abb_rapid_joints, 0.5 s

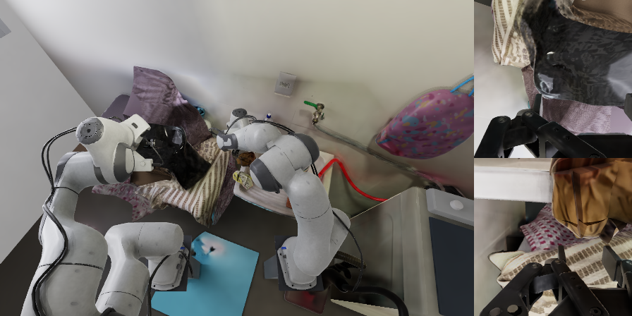R joints 47 35 -20 -111 18 143 -56, 550 -21 28, 0 0 -100, -94 34 0, 46. L joints 1 -63 8 -161 2 126 4, 349 352 381, 46 -2 -89, 0 100 -2, 87. Camera -134 11 1106, 51 -2 -86, 0 -100 3
T_ROB_R: MoveAbsJ [47.3,34.8,-20.4,-110.8,18.4,142.9,-56.1], vmax, fine, tool0;
T_ROB_R: g_MoveTo 45.5;
T_ROB_L: MoveAbsJ [1.2,-62.7,8.0,-160.7,2.4,125.8,4.3], vmax, fine, tool0;
T_ROB_L: g_MoveTo 87.2;

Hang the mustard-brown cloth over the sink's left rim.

T_ROB_R: MoveAbsJ [48.9,30.6,-22.1,-110.4,16.4,138.7,-54.0], vmax, fine, tool0;
T_ROB_R: g_MoveTo 85.2;
T_ROB_L: g_MoveTo 87.3;
